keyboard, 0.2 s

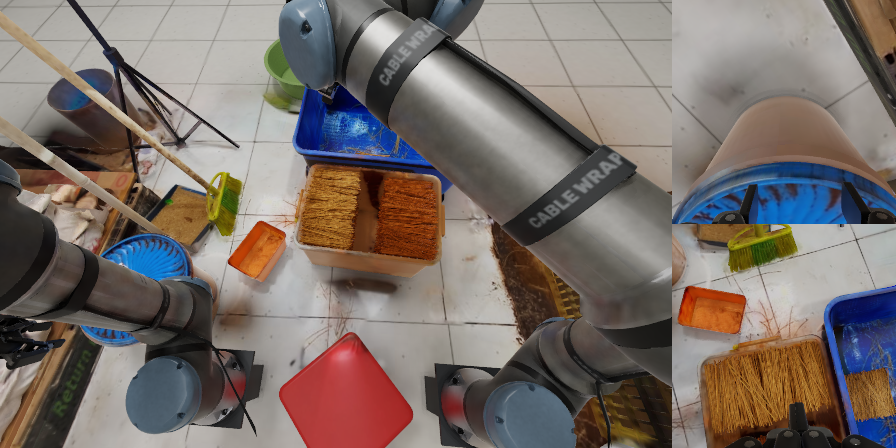R -27 389 485, -25 96 14, 34 -5 94, 0. L -692 685 56, 18 96 21, -78 1 62, 60. Camera 1015, -2 89 45, 100 3 0

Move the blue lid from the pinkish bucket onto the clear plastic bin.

R> a59 f27 s3 q9 L> x1
